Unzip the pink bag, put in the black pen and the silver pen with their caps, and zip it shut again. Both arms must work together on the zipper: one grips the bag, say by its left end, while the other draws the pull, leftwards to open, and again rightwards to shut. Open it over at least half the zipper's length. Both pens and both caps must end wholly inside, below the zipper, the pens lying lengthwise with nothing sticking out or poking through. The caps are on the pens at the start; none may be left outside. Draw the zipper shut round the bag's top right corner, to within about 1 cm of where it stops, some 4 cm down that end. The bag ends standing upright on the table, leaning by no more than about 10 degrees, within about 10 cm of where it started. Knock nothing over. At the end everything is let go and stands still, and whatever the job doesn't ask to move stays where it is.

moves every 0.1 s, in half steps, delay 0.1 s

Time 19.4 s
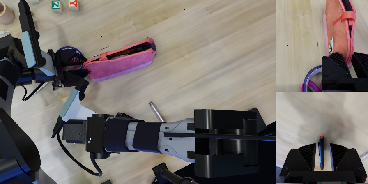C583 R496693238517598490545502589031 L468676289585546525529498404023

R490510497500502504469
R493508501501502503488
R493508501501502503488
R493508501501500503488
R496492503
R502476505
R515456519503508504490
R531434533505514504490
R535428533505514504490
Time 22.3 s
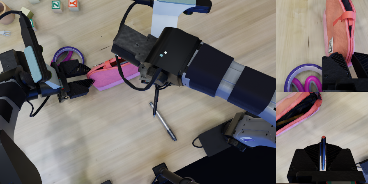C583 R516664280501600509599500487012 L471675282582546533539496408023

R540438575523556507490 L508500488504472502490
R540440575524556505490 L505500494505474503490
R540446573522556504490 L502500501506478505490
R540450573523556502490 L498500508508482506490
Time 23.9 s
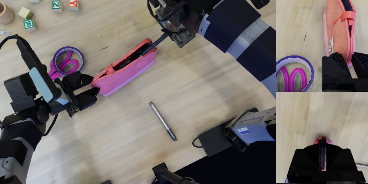C583 R525654309506597525563516424012 L474675277574546549556498418023

R523478535511512496490
R519476534512510497490
R516476528511508496490
R513474524512506497490
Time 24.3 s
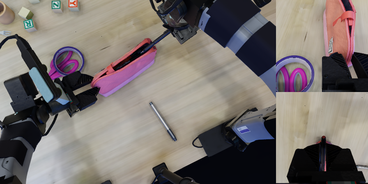C583 R526655311507597525560516422012 L474675277574546549557498418023

R513474524512506497490
R514474522512506497490
R514474522511504496490
R511476519510504498490
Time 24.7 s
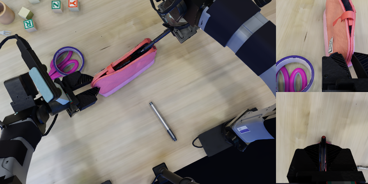C583 R527654312508596526559517421012 L474675277574546549557498418023

R510484511505502498490
R508494502
R505498498
R502498496
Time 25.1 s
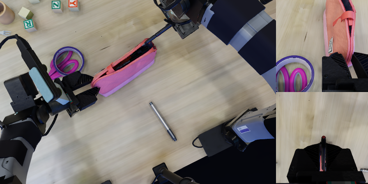C583 R528652315509595530558519421012 L474675277574546549557498418023

R502498496
R502498496
hold
hold
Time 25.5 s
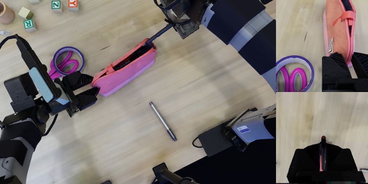C583 R528652315509595530558519421012 L474675277574546549557498418023

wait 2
R495506497498498499490
R491512496497498496490
R483526494494496495490
R477540493489492490490
R467552486489492490490
R457554479489492490490
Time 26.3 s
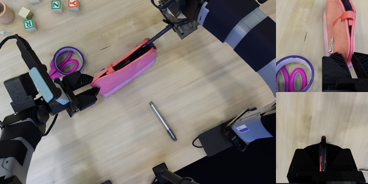C583 R527655314512596527559515421012 L474675277574546549557498418023

R447550468494494495490
R442550463
R438554459
R439560457
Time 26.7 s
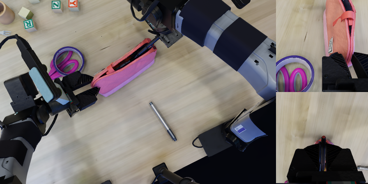C583 R520660309513596524563511423012 L474675277574546549557498418023

R440560458
R447556463500506500490
R458546471502506501490
R465538476502506501490
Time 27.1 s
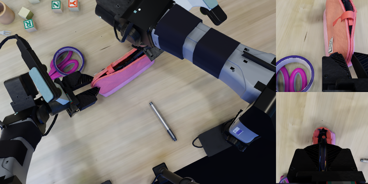C583 R511665303513596524564510424012 L474675277574546549557498418023

R469532476
R471530477
R472526480
R474522485
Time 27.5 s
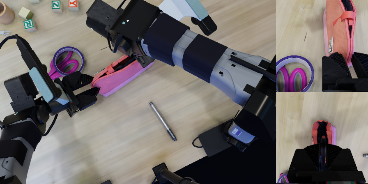C583 R507668300513596524563511423012 L474675277574546549557498418023

R475518488
R475516488
R473514487
R477514487
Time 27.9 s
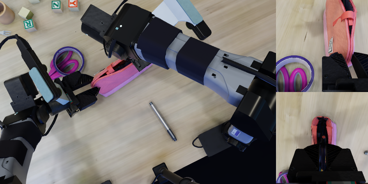C583 R505669298513596524562511422012 L474675277574546549557498418023

R483514490
R490512493
R492512494
R492512494
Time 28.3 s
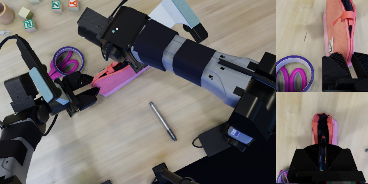C583 R503669298513596524562512422012 L474675277574546549557498418023

R494512495
R495508497
R496506498
R496504498
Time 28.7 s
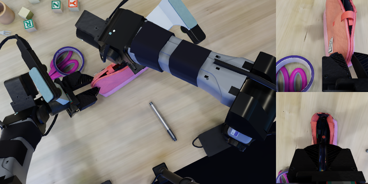C583 R503670297514596525562511422012 L474675277574546549557498418023

R495502497
R495502497
R495502497
R496502498
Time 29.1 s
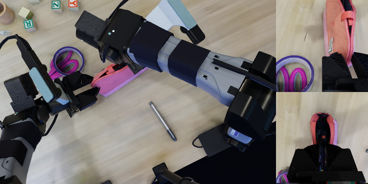C583 R503670297514596525562511422012 L474675277574546549557498418023

R496500498
R496500498
R496500498
R496500498
R496500498
R496500498
R496500498
R496500498
R496500498
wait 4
R496500498500500500514
R496500498500500500507
R496500498500500500505
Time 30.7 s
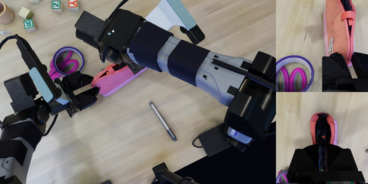C583 R502670297514596525562511422017 L474675277574546549557498418023

hold
R509502504
R511504505
R511502505
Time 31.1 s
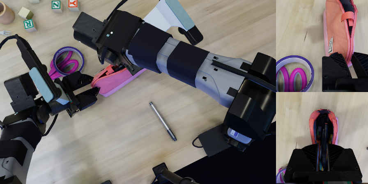C583 R501670296512596524562512423019 L474675277574546549557498418023

R511484505503502499500
R512466503504502502500
R512440499505496504500
R512418493505490507500
R522428477500476504500
R533442465495464502500
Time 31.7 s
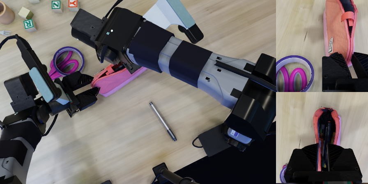C583 R499666297509596526563515423019 L474675277574546549557498418023

R536466453488454497509
R539494446484446492509
R536508444482444491511
R530510448483442494506
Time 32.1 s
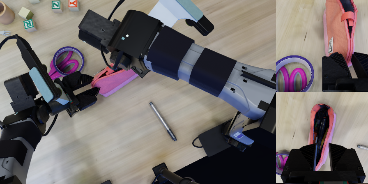C583 R503663291505597522576511436029 L474675277574546549557498418023

R519506451485442499500
R514504453486440502500
R513506455488440503500
R513508455488440503500
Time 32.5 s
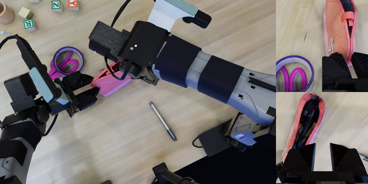C583 R506667284504599513590502456033 L474675277574546549557498418023

R512510457488442503500
R510510456485442504500
R510512456485442504500
R510512456485440504500
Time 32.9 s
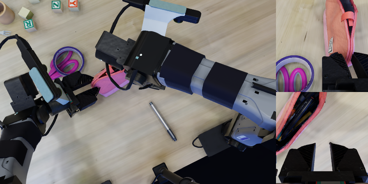C583 R509670277503600505598498480033 L474675277574546549557498418023

R511512454487440505500
R511512454486440506500
R511514454486442506500
R510516456484442506500
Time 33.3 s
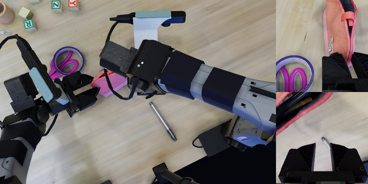C583 R511675270504600497600496507033 L474675277574546549557498418023

R509520458484442506500
R508520461486444506500
R508514470488456506500
R506512474491462505500
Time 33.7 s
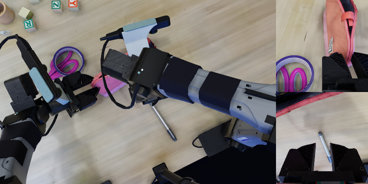C583 R513678265506599490595497531033 L474675277574546549557498418023

R506512478491466505500
R509516478492470503500
R510516480491472500500
R509514482493476501500
